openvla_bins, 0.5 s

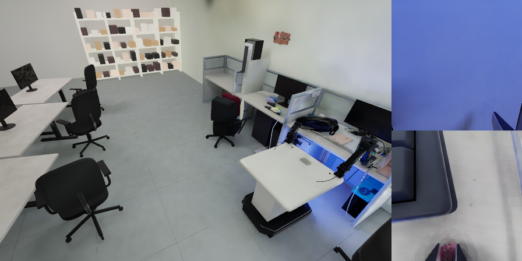R 1849 366 1990, 66 20 72, 59 45 -67, 16. L 1498 145 2674, 85 4 52, -29 87 40, 88. Camera 1719, 0 -83 -55

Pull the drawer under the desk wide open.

128 128 128 128 128 128 1 128 135 130 121 125 132 255
